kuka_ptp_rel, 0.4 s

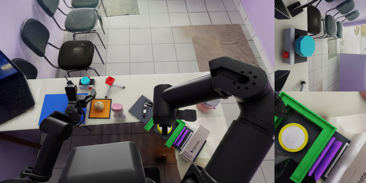R joints 54 -149 -39 -128 86 -55 4, 307 -226 60, 2 -13 -99, -99 12 -3, 83. L joints -2 24 -11 -114 36 42 26, 555 227 41, 86 -1 -50, -1 -100 -1, 103. Camera 81 -72 919, 45 -2 -89, -4 -100 0

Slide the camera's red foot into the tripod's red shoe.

R: GRIP(82.8)
L: PTP_REL {A1 -3.32, A2 -0.64, A3 -1.25, A4 5.26, A5 -0.92, A6 -1.44, A7 -2.09}
